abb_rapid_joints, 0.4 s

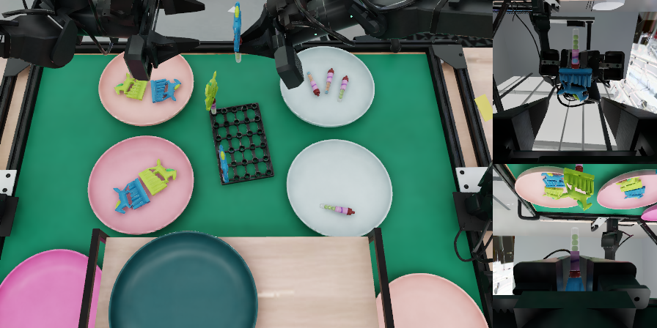R joints -38 102 74 -3 -38 -21, 223 -11 208, -6 91 -40, -100 -7 -1, 10. L joints 47 96 52 44 51 0, 227 61 252, -8 -100 -1, 100 -8 0, 67. Camera -220 -14 749, 39 -1 -92, -1 -100 0
T_ROB_R: MoveAbsJ [-38.1,102.4,73.7,-2.7,-37.9,-20.9], vmax, fine, tool0;
T_ROB_R: g_MoveTo 9.9;
T_ROB_L: MoveAbsJ [47.1,95.6,51.6,44.1,51.2,0.3], vmax, fine, tool0;
T_ROB_L: g_MoveTo 66.9;

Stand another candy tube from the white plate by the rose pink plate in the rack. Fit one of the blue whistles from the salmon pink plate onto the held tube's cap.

T_ROB_R: MoveAbsJ [-37.6,107.0,70.2,5.8,-37.0,-20.0], vmax, fine, tool0;
T_ROB_R: g_MoveTo 0.0;
T_ROB_L: MoveAbsJ [47.0,95.6,51.8,44.1,51.2,0.3], vmax, fine, tool0;
T_ROB_L: g_MoveTo 68.2;
